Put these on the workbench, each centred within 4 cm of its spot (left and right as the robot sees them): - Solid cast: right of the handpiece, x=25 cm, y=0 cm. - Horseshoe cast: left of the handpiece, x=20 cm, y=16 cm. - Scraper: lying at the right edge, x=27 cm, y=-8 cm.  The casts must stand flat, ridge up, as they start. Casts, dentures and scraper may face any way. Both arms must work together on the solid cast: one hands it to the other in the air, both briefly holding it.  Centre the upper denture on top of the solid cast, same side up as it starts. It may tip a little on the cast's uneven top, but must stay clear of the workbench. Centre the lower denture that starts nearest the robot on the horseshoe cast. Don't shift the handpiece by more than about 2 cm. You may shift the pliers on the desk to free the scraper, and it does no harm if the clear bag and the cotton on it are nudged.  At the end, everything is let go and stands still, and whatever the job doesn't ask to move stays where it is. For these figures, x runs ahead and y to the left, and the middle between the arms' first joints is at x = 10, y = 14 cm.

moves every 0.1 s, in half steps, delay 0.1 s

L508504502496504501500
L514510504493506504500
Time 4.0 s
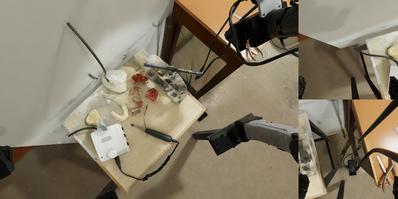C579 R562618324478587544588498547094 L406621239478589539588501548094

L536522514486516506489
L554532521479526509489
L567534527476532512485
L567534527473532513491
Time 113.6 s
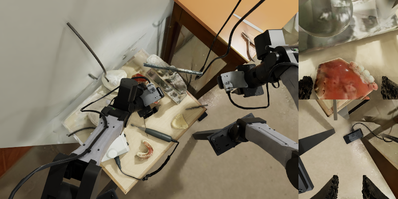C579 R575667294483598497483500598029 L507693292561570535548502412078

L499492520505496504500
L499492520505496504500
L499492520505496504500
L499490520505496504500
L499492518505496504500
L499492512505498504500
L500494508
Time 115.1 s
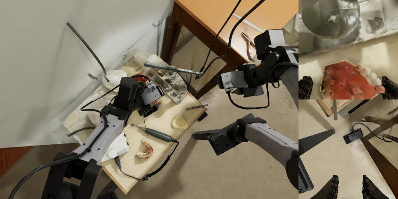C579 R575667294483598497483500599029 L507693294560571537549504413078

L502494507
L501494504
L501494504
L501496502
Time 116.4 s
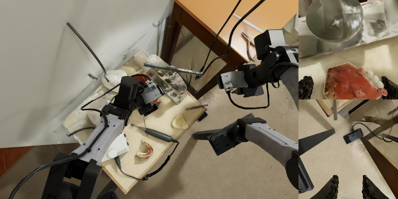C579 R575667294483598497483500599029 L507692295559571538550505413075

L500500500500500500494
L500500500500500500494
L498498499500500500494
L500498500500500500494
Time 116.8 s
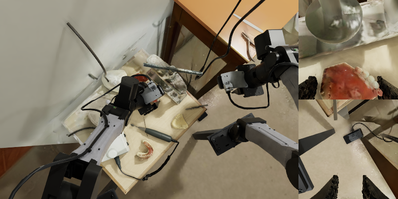C579 R575667294483598497483500599029 L507692295559571538550505413067

L498500499500500500494
L498500499500500500494
L498500499500500500494
L498500499500500500495
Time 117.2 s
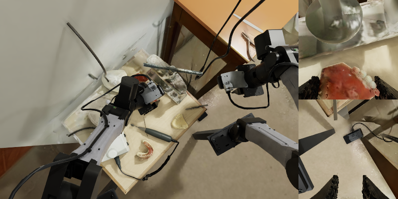C579 R575667294483598497483500599029 L507692295560570539550506413061

L499500498498500499495
L499500498498500499507
hold
hold
hold
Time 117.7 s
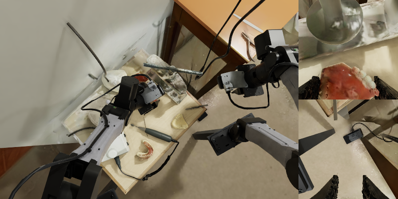C579 R575667294483598497483500599029 L507692295560570539550506413061

L500482492498498501500
L501464488
L507444475496498501500
L512424464
L521416452498500501507
L526418445498500499500
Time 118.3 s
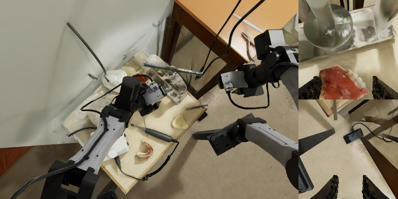C579 R575667294483598497483500599029 L510684291560571538548506413058

L537434433498508501507
L500500500500500500500
L500500500500500500507
L492508506
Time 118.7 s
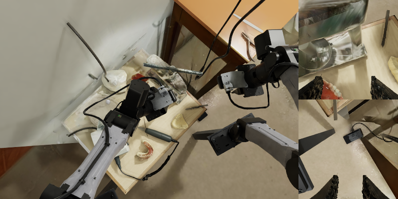C579 R575667294483598497483500599029 L515678287562570536545506411054

L496492505502498499507
L496492505
L496492505502498499507
L496490505
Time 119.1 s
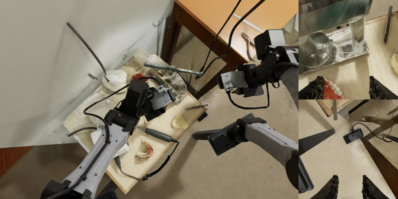C579 R575667294483598497483500599029 L515678287561570536545506411051

L496490505502498499507
L496490505
L496490505502498499507
L496490505
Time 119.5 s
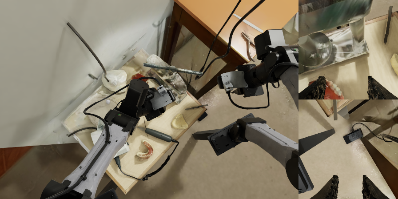C579 R575667294483598497483500599029 L515678287561570536545506411048

L496490505502498499507
L496492505
L496492505502498499507
L496492505
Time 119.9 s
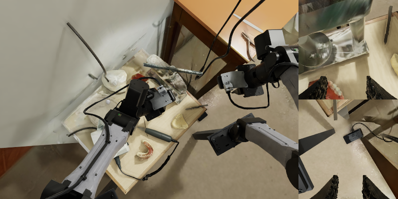C579 R575667294483598497483500599029 L515678287561570536545506411045

L496492505502498499507
L496492505
L497492503502498499507
L496492505
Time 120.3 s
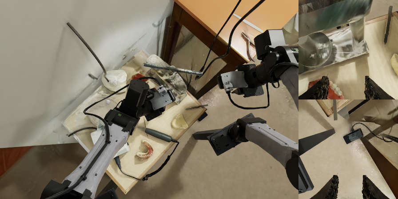C579 R575667294483598497483500599029 L515678287561570536545506411041

L497492503502498499507
L497492503
L497492503502498499507
L496492505
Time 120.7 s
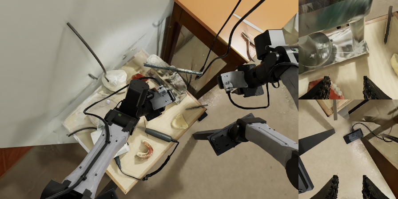C579 R575667294483598497483500599029 L515678287561570536545506411038

L496492505502498499507
L497492503
L497492503502498499507
L497492503
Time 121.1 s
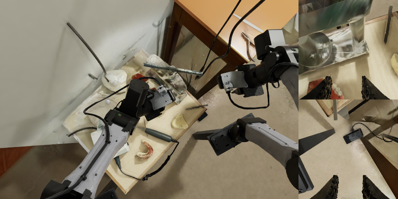C579 R575667294483598497483500599029 L515678287561570536545506411035

L497492503502498499507
L497492503
L497492503502498499507
L497494503
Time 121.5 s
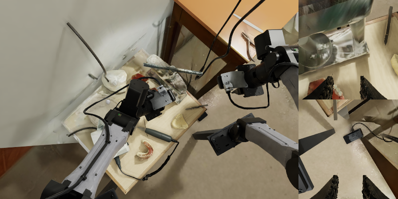C579 R575667294483598497483500599029 L515678288562570536545507411031

L496494501500500500507
L498496499
L498496499500500500507
hold
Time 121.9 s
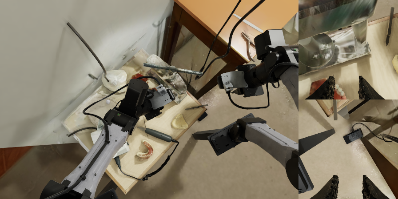C579 R575667294483598497483500599029 L514678288562570537546507411028

L499496498500500500507
L499496498
L499496498500500500507
hold
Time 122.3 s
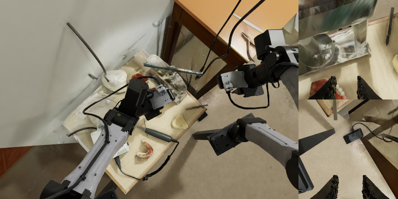C579 R575667294483598497483500599029 L514678288562570537546507411025

L499498498500500500507
hold
L499502498500500500507
hold
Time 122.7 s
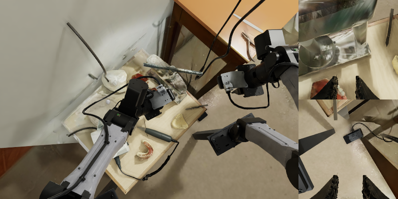C579 R575667294483598497483500599029 L514677288562569537546507411022

L499502498499500502507
hold
L499504498499500502507
hold
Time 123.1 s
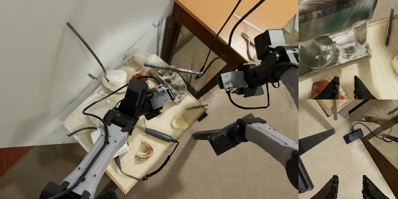C579 R575667294483598497483500599029 L514677288562569538546507411018

L499502498498500499507
L499502498
L499502498498500499507
L501502496
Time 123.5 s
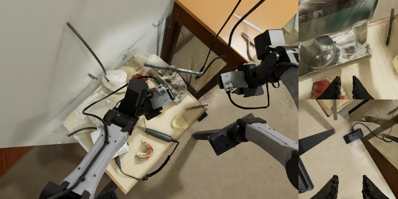C579 R575667294483598497483500599029 L514677288562569538546507411015

L501502496498502499507
L501502496
L501502496499502502507
L501502496
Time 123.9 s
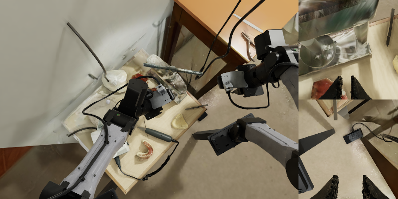C579 R575667294483598497483500599029 L514677288562569538546507412012

L501502496500502500507
L501502496
L501502496499502502507
L501504496
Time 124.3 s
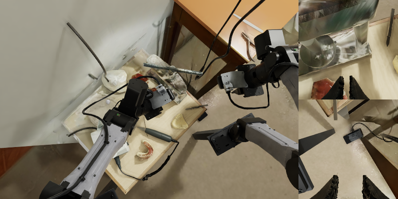C579 R575667294483598497483500599029 L514677288562569538546507412009

L501502496500502500507
L501502496
L501502496500502500507
L501504496
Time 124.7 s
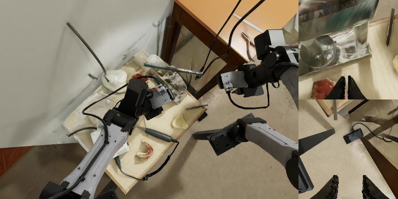C579 R575667294483598497483500599029 L514677288562569538546507412006

L501502496499502502507
L501502496
L501504496499502502507
L501502496
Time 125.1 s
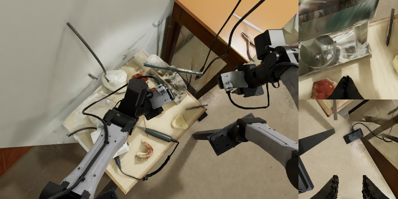C579 R575667294483598497483500599029 L514677288562569538546507412002

L501504496498502499507
L501502496
L501502496500502500507
L501502496
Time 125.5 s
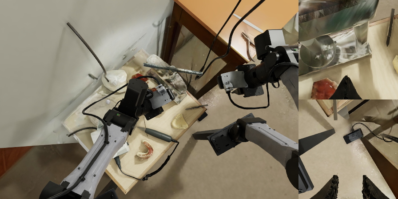C579 R575667294483598497483500599029 L514677288562569538546507412000

L494496492498500501514
L485490488498498501506
L469482483496486501505
L455482475493474502500
L452496472491460504518
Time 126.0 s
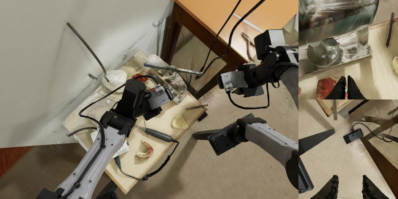C579 R575667294483598497483500599029 L511672287561568542550508414009

L457508476488450505514
L462518481488446505521
L464518486490444506514
L472516482493446504521
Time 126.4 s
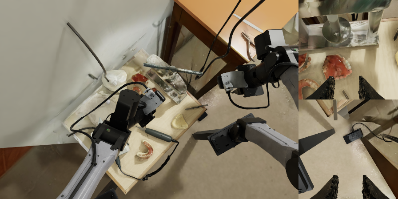C579 R575667294483598497483500599029 L503673283547571552570505429036

L472510482495444505514
L471506484497444503521
L473504486498446501514
L483522502498456501515
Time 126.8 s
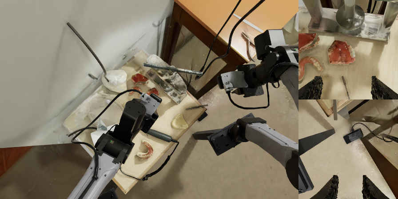C579 R575667294483598497483500599029 L500672280533573560585504447063

L495540519499464502508
L507560533499478504505
L517582542496488505500
L517574538496494505500
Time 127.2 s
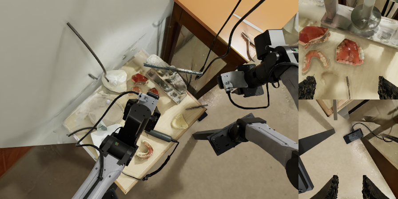C579 R575667294483598497483500599029 L499679283525574562591504459071

L517550536499498504500
L516518531
L515506527
L512510516
